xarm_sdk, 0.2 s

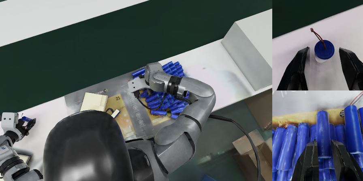R 254 -195 49, 0 7 -100, 99 -11 -1, 18. L 324 327 32, 66 -31 -68, -41 -91 2, 41. Camera 8 -55 764, 35 -12 -93, -36 -93 -2
right.set_servo_cartesian([254.2, -195.0, 49.1, -179.5, -3.8, 83.8])
right.set_gripper_position(190)
left.set_servo_cartesian([323.7, 327.1, 32.0, 178.1, -47.3, -22.6])
left.set_gripper_position(431)

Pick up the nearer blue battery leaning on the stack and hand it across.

right.set_servo_cartesian([254.0, -183.3, 62.3, -179.7, -7.7, 83.7])
right.set_gripper_position(0)
left.set_servo_cartesian([311.6, 332.7, 47.1, 177.0, -47.3, -22.1])
left.set_gripper_position(443)
